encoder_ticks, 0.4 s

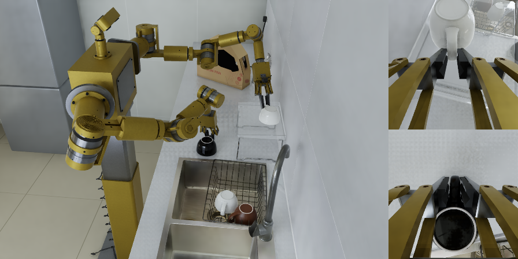R joints -23 108 45 -37 43 77 -21, 395 157 39, 8 40 -91, 98 -21 0, 19. L joints 0 71 -54 -24 -73 90 58, 666 267 181, 16 -63 -76, -97 -25 0, 16. Camera 465 -1313 1093, -9 82 -56, 99 10 0
1783,3277,2560,1624,2535,2926,1807,19,2047,2853,1433,1771,1215,3071,2710,16

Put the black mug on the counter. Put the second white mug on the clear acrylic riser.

1780,3275,2554,1611,2533,2927,1815,33,2047,2853,1433,1770,1215,3071,2710,32
